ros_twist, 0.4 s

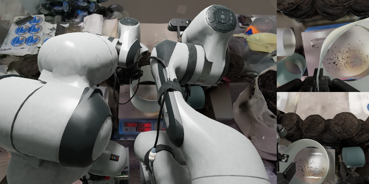R 348 -198 564, 47 1 -89, -2 -100 -2, 89. L 379 -10 361, -6 0 -100, -17 -98 1, 6. Camera -109 -3 1092, 50 -5 -87, -6 -100 3

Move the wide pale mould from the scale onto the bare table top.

right_twist: {linear: {x: 0.000, y: 0.000, z: 0.000}, angular: {x: 0.00, y: 0.00, z: 0.00}}
right_gripper: {position: 0.089}
left_twist: {linear: {x: 0.002, y: 0.259, z: 0.007}, angular: {x: 0.00, y: 0.07, z: 0.01}}
left_gripper: {position: 0.000}
